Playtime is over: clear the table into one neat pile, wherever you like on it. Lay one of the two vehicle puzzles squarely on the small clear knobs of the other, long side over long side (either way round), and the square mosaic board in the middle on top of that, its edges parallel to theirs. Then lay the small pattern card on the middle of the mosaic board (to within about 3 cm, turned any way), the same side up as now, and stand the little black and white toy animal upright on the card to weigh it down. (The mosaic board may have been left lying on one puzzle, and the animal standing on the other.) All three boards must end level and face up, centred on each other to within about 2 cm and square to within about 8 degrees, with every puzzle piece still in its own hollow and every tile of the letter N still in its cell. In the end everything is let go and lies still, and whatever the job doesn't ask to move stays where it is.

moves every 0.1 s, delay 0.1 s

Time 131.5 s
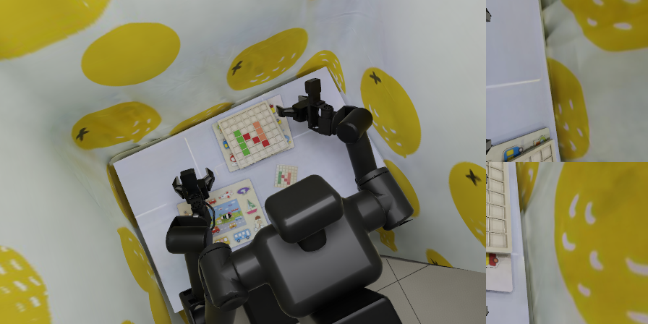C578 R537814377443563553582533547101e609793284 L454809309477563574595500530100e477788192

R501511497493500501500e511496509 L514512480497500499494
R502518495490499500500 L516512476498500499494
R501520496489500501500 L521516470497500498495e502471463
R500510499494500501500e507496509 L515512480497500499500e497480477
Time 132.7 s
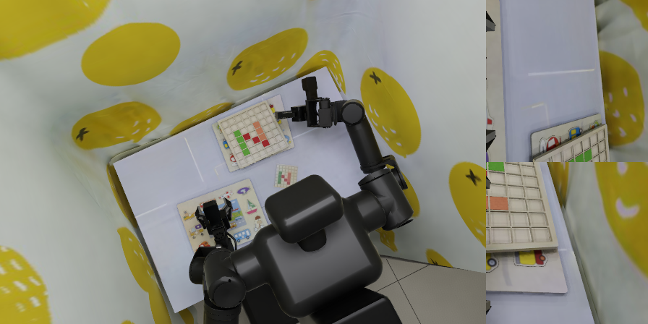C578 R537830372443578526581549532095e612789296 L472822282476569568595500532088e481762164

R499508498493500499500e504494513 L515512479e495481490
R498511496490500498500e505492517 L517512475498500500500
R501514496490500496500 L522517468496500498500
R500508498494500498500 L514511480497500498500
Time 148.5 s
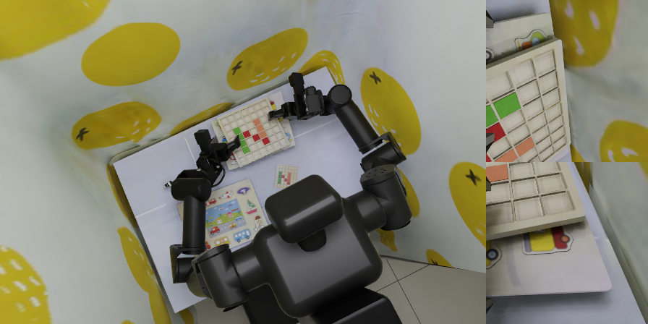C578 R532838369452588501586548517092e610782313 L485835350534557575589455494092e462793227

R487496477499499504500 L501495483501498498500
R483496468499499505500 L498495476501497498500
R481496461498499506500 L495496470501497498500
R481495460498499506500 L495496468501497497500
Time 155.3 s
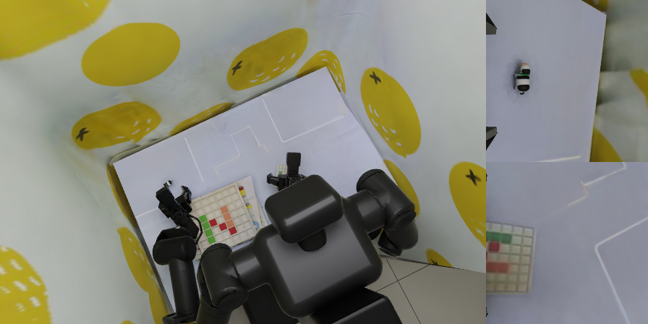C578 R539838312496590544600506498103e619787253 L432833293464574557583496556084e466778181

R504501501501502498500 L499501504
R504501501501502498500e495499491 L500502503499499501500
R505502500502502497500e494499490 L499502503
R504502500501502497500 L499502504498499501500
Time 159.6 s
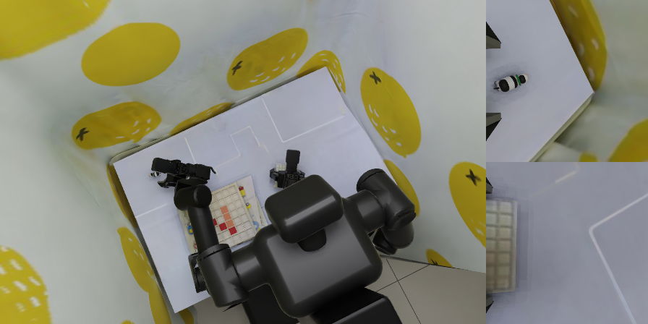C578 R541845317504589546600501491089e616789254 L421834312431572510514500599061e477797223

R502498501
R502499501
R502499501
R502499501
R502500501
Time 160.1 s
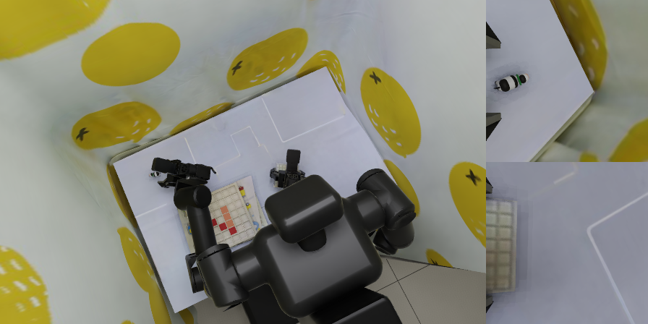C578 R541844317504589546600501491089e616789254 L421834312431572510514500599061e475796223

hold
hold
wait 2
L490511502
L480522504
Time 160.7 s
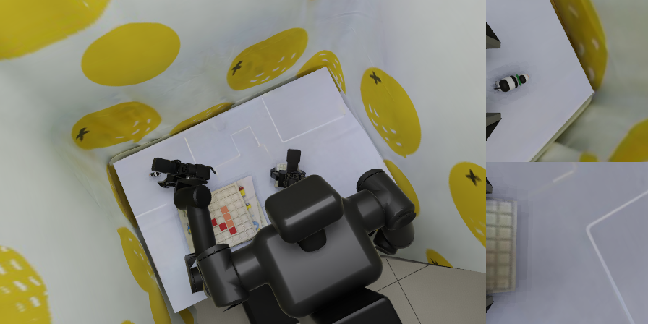C578 R542844318504589546600500491089e616788254 L420835312431572510514500599061e474796223

L483517501
R495497498500497500500 L484513501
R491494496500494500500 L482516503
R479488492501489500500 L483514501500499500487
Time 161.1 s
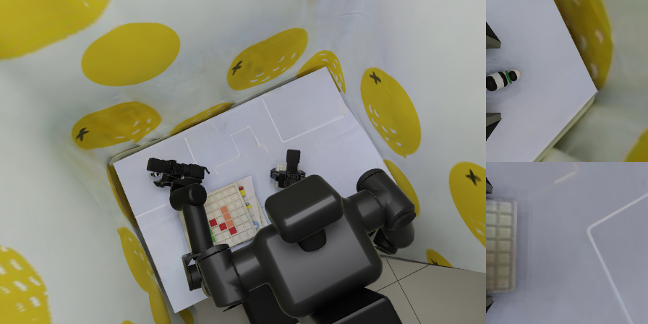C578 R541844317503589546600500493089e616789255 L414843314432572510515500599061e472796225

R471484489501485500500e490505506 L488509500500499500487e488497501
R478488493500489501500e490504502 L493504500500500501491e488497499
R477489493500489501500 L498502500500501501482
R470488489500485501500 L501501501500500500484
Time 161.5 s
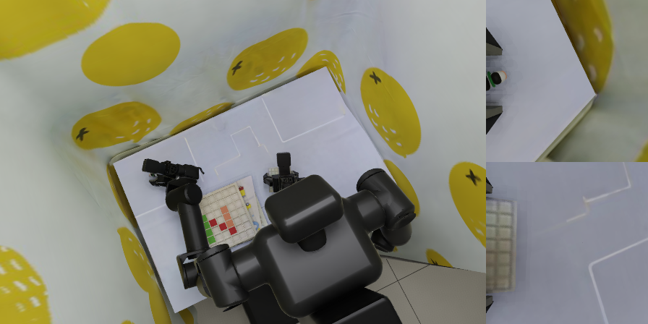C578 R533840313496588546599499511089e613790257 L410846314431572510514500599046e468795226

R475489491500488501500 L500501500500500500489
R475493491501488501500 L500500500500500500480
R469496487500483501500 L501500500500500500482
R476498490500488501500 L501500500500500500488
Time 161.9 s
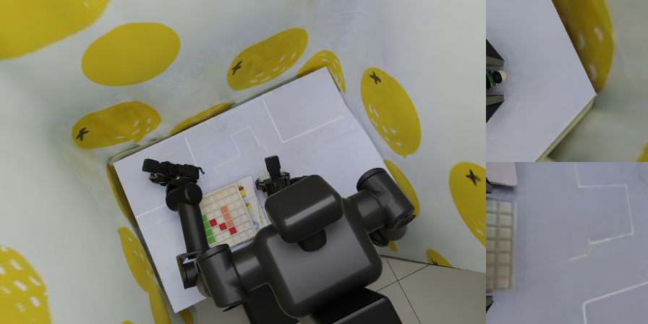C578 R521837308485589544594499533089e609792261 L410846314431572510514500599019e468795226

R477498491501489501500e486504504 L501500500500500500491e493498498
R470499485500484500500e482505506 L500500500500500500493e493498498
R477498489499488501500 L499500500500501500494
R477498489500488501500 L500497500500500500494
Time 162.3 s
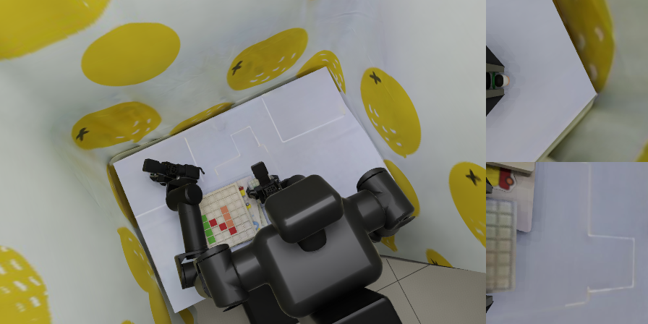C578 R513836304477588541587500549089e604794265 L410846314431572510514500599016e467795226

R472500484500484500500 L500494500500499500504
R478499488500488501500 L499495500
R478498488500488501500 L499486501
R473499481500483500500 L499476500
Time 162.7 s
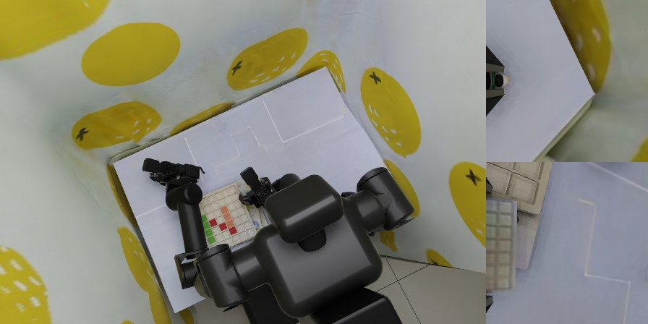C578 R505836299471589537578500562089e600795268 L410844314431572509514500599016e466795225

R478498486500488501500 L498481501
R479498487501488501500 L496486500501505500500
R473500480500484500500 L496486498500509500500
R478498485500488500500 L494489497500506501500
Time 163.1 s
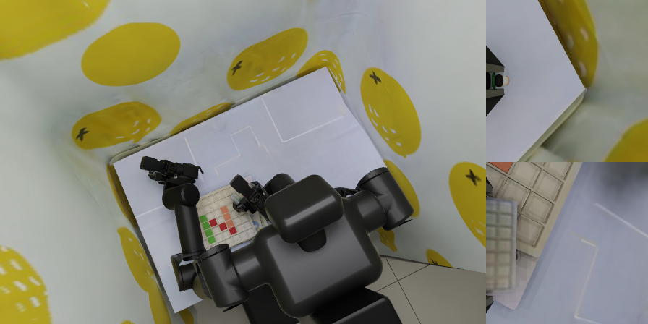C578 R497837292465589530564500576089e594796273 L410837314432572513518500598016e464794223

R479498485500488501500 L494486497500509500500
R475499479500484501500e480499523 L494479497500515499500
R480498484500488501500e484498523 L491481497501511501500e489494485
R480499486501488500500 L494486497500508501500e496497490
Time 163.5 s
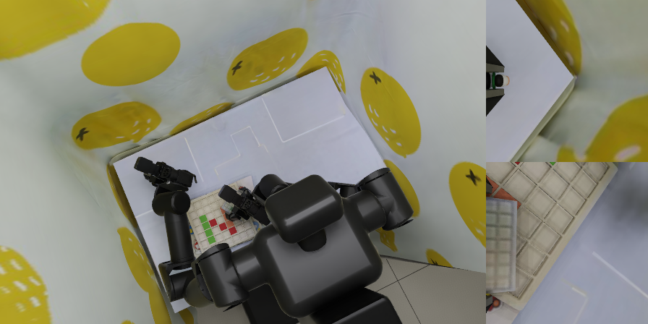C578 R487836285459588522548501588089e586796279 L407830313435572525535500594016e457790217

R475500479501484500500 L497488498500508499500
R480498482501488500500 L495488499501506500500
R481499484501488500500e480493526 L497495499
R477501479500484500500e475490533
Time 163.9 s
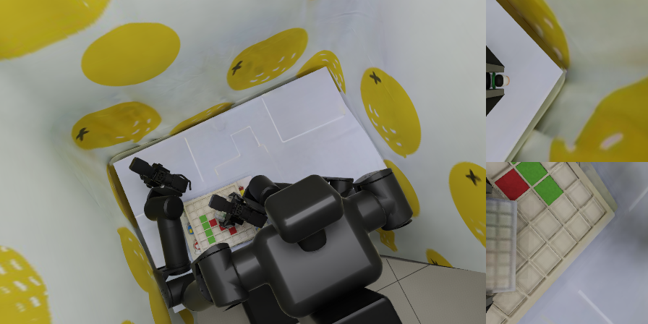C578 R480836276456589513531501595089e578794285 L406827313437572530542499591016e455789214

R483500489502489500500
R490502493501494500500
R492506492500494500500e490493517
R494505495501496501500e493493518 Le504502502
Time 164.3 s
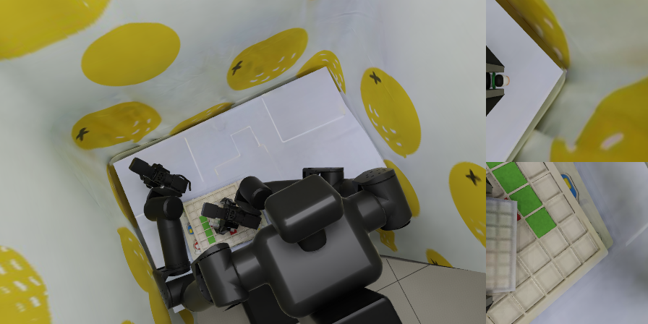C578 R475837272454589509520501598089e573792292 L406826312437572530542499591016e455789214

R498504501 Le506503502
R501505500
R500504500
R499504500500499499514e497496509
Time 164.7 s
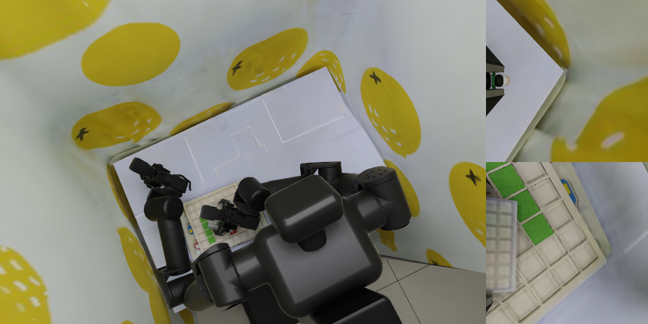C578 R474839272453588509518500598089e572791296 L406827313437572530543499591016e456789214

R498504500500499499506e496495511
R497505503501500500512
R497506501501500500506
R499500501501499500505
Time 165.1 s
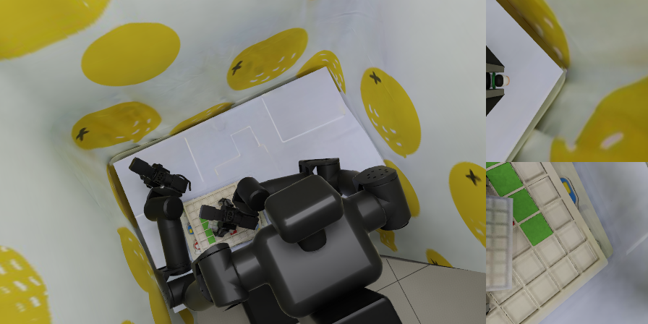C578 R473841272454588509518500598101e570790299 L406826313437572530542499591016e457790214

R499491499 Le506503503
R498487500 Le507504503
R497488500e495495510
R498490500e496495511
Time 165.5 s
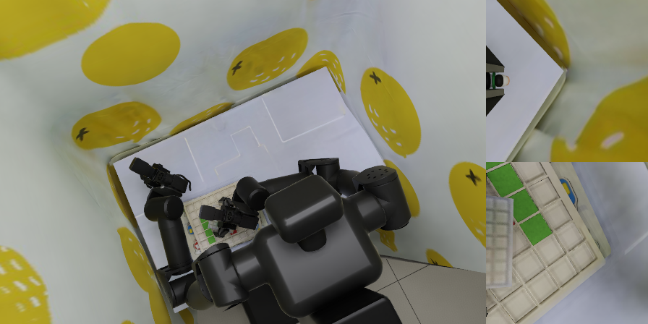C578 R473838272454588508517500598102e570789299 L406826313437572530543499591016e458790214

R499493502
R500493500
R500492500
R499493500
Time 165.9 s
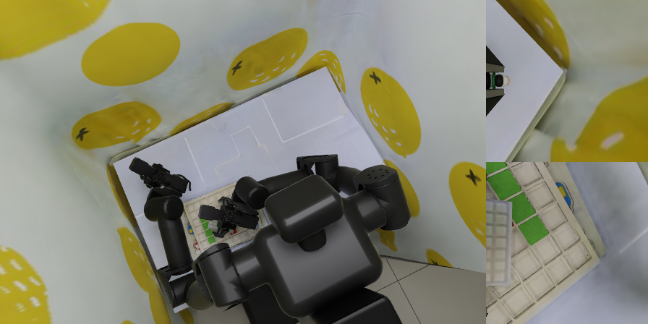C578 R473835272454588509517499599102e569788301 L406826313437572530542499591016e458790214

R498496500e497496507
R498498499e497496507
R500499501
hold
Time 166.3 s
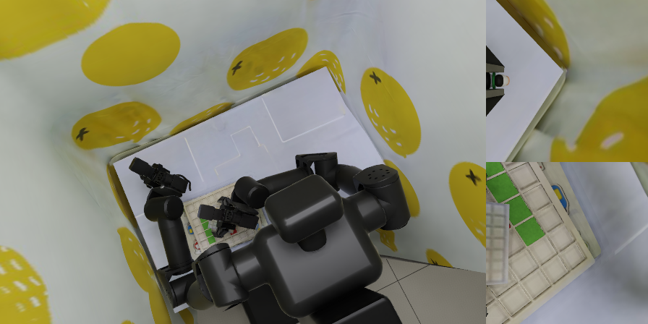C578 R472834272454588508517500599102e568788303 L406826313437572530542499591016e458790215

hold
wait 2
R504499506500502500500
R508499512
R513498522499505500500 L505500497
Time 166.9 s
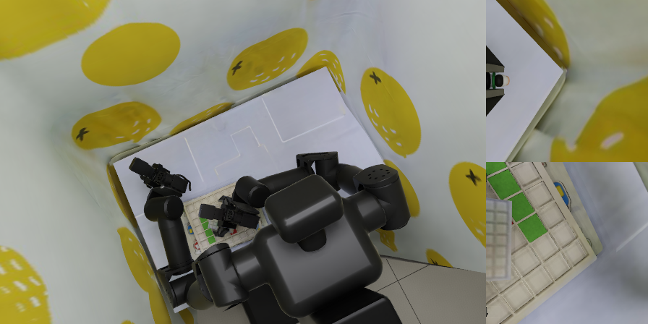C578 R474834274454588509519499598102e571787304 L406826313437572530543499591016e458790214

R517496529499506500500 L509500495500501500500
R517496529500506500500e521496517 L510501494499502500500
R517496529500506500500e521495517 L517501490499503500500
R518496531501506500500 L524502485500504500500e515501479
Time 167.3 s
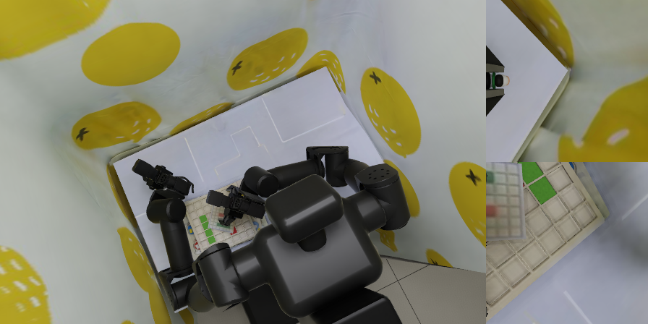C578 R480833284455589512525500597102e578787309 L410826311438572531544499590016e460791212

R519496533500506500500 L529503483500505500500e518500475
R511497520500504501500 L518503488499503500500
R511497521500504501500 L519502488499504500500
R515496525500505500500 L527502485500505500500
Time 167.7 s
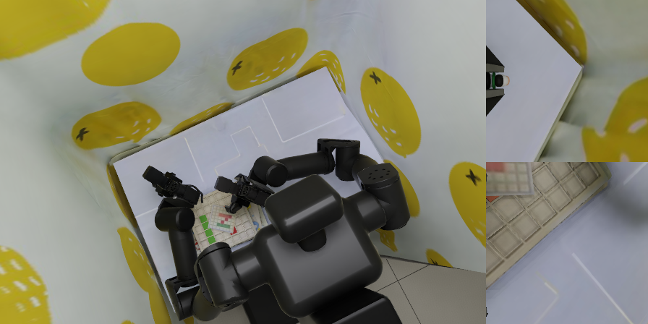C578 R487831294456588515532500595102e586785313 L418827306439572534549500587016e465790204

R520496533500507500500 L533503481500506500500
R511496520500504501500 L522503488499504499500
R511497519500504500500 L522503488499504499500e512496484
R514497522499505500500 L527502484500505500500e515493478
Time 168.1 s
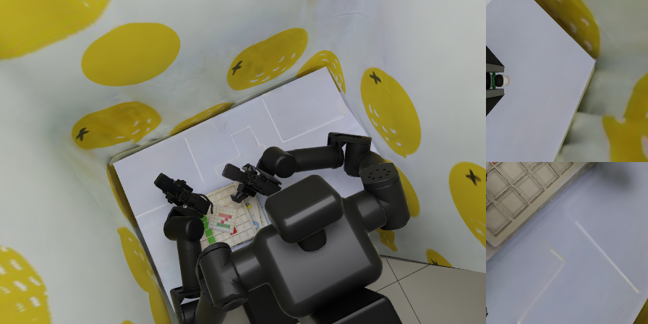C578 R493830304457588518538499592102e593783316 L428827300442572538555500584016e468788195

R518497531500506500500 L534504480500505499500
R510498518500503500500 L522503488499503499500
R505498510500502500500 L522503488499504500500
R504498508500502501500 L527502485500505500500
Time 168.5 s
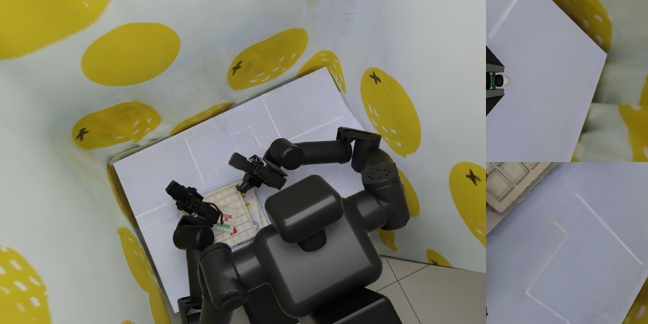C578 R498830312458589521543499590102e599781319 L438827294444571542560500580016e473784186

R506498511 L536504480500506499500
R504499506 L522503487499504499500
R501499502 L523504487499504499500
L527501485500505500500
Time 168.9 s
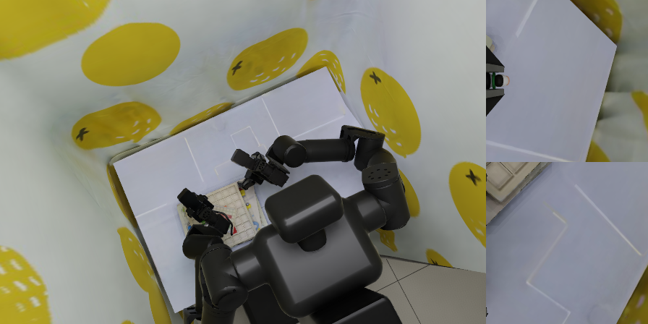C578 R500829315458588522545499589102e601780319 L448828288446571545565500576016e476779179

L536504480499506499500
L522503488499504499500
L523503488499504499500
L528501485500505500500
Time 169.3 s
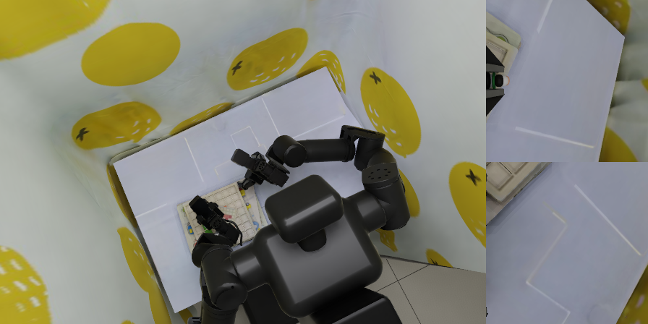C578 R500829315458588522545499589102e601780319 L458828283449571548569501572016e477773173

L536504480499506498500
L523504487499504498500
L520503489500504499500
L521502489500504500500
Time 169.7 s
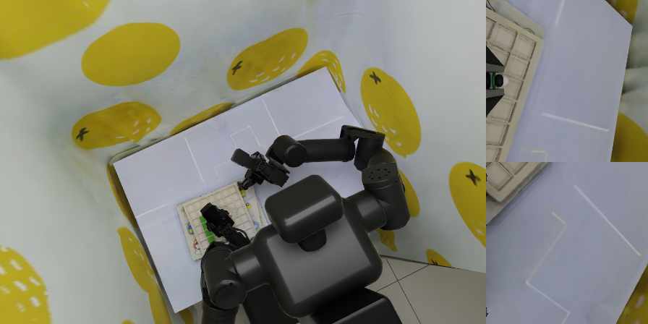C578 R500829315458588522545499589102e601780319 L467829278452571552574500568016e478768168

L524505486499504499500e506488491
L519504489499503499500e505491493
L514504491
L510504494500502499500
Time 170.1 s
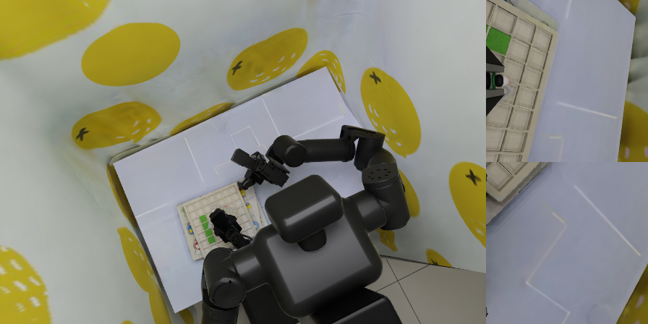C578 R500829315458588522545499589102e601780319 L474830274455572553576500565016e479765165

L508505495
L508505494
Re500497504 L508505495499501500500
Re500497505 L506504497
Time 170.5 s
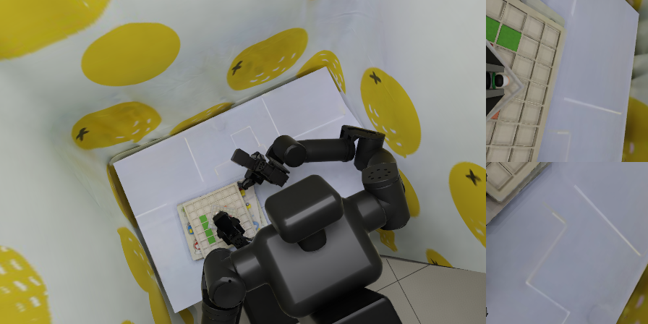C578 R500829315458588521545500589102e601780319 L477831272456572554577500563016e479763164

L503503499
L501503500
L501504500
L501505500
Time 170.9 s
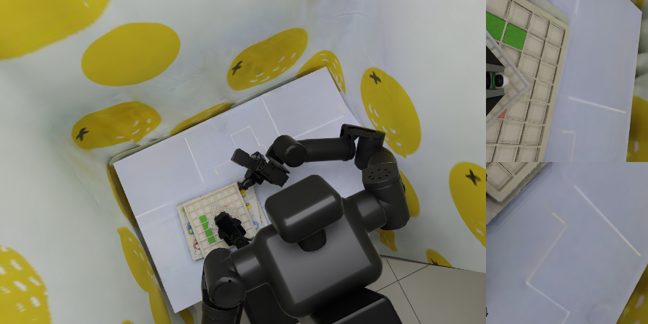C578 R500829315458588522545500589102e601780320 L478832272456572554578500563016e480763164

L501504500
L501503500
L501502500
hold
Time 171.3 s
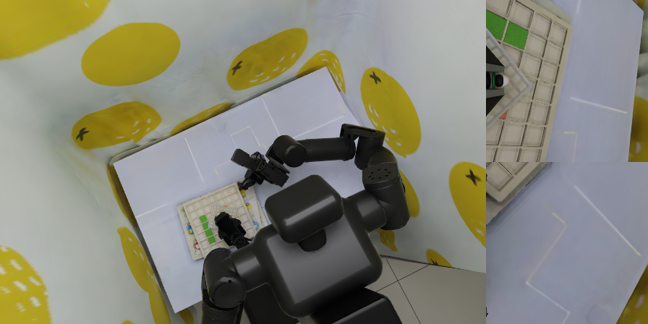C578 R500829315458588522545500589102e601780320 L478834272456572554578500563016e480764165

hold
hold
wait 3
L501501500500500500514
L501500500500500500512
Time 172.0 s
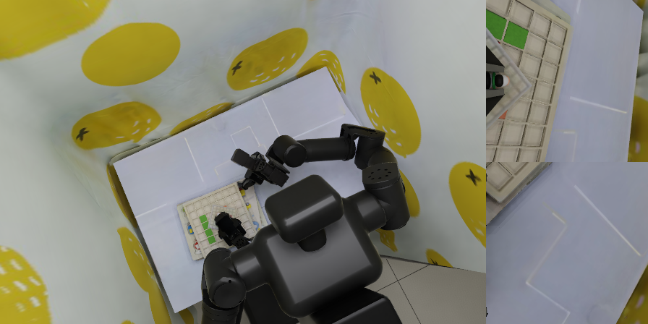C578 R500829315458588522545500589102e601780320 L478834272456572554578500563017e480764165

L500499500500500500527
L499498501501500500520
L500490498500500500513
L500483495
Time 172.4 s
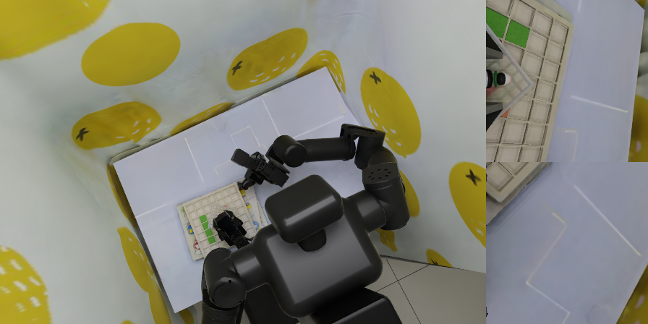C578 R500829315458588522545500589102e601780320 L478833272456572554578500563044e480763164

L500466491
L500454487
L501460489
L501473492
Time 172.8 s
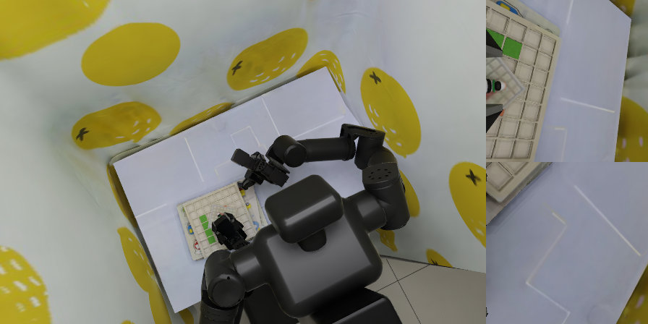C578 R500829315458588522545500589102e601780320 L479818267456572554578500563045e476755160

L500488495
L499496498
hold
hold
